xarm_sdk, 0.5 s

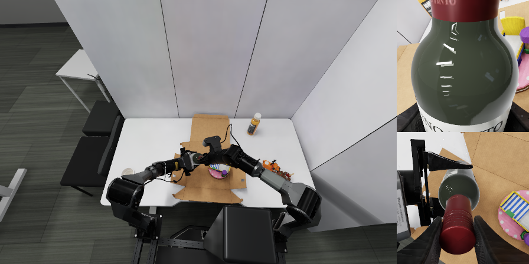R 265 33 262, 32 44 -84, 42 -86 -29, 28. L 311 83 150, 47 -73 -50, -86 -23 -46, 60. Camera -83 47 1022, 55 3 -84, 3 -100 -1
right.set_servo_cartesian([264.9, 33.4, 262.2, -160.6, -27.3, 16.6])
right.set_gripper_position(238)
left.set_servo_cartesian([311.5, 83.2, 150.2, -137.4, -46.8, -108.9])
left.set_gripper_position(514)

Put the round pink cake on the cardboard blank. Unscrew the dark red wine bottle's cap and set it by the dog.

right.set_servo_cartesian([264.4, 30.0, 263.6, -201.9, -25.5, 94.8])
right.set_gripper_position(148)
left.set_servo_cartesian([311.9, 83.3, 150.1, -137.5, -46.8, -108.9])
left.set_gripper_position(167)
